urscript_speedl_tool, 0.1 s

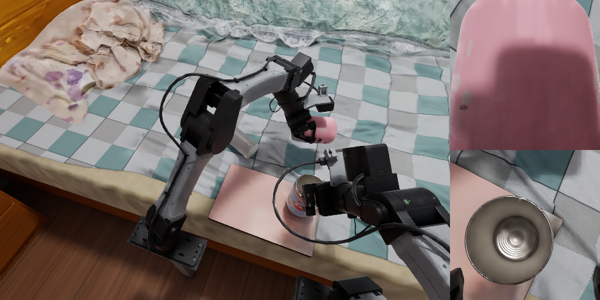R 231 542 252, -6 86 51, 99 -1 13, 98. L 246 582 481, 57 80 -19, 0 -23 -97, 84. Camera 699, -1 82 58, 100 1 0

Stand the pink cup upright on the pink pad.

speedl(in_tool([0.092, 0.215, -0.155, -0.34, -0.11, 0.53]), a=5) # right
rq_move(0) # right
speedl(in_tool([-0.092, 0.187, -0.149, -0.14, -0.06, -1.56]), a=5) # left
rq_move(144) # left
